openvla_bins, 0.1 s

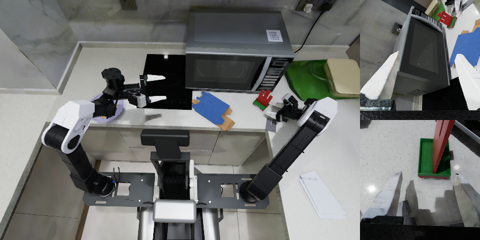R 476 -63 1000, -62 -30 73, 71 -61 35, 72. L -75 -124 755, 98 -12 18, 0 84 54, 77. Camera 888, -2 -49 -87

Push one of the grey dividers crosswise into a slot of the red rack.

131 126 124 129 129 129 185 128 128 128 128 128 128 195
